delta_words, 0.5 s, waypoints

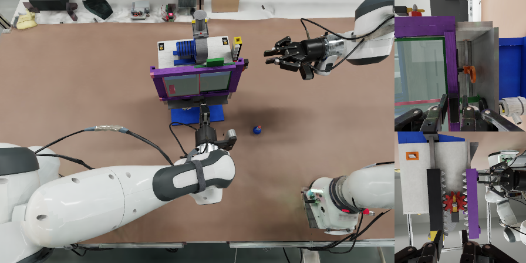R 243 567 482, -99 6 -12, 12 -1 -99, 28. L 16 679 361, -7 10 99, -1 99 -10, 21. Camera 935, -1 94 35, 100 1 0

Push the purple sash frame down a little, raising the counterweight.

R down 1 near 1 tipaway 0 close 1 L left 5 down 46 away 9 tipnear 2 ccw 1 tipright 1 close 1
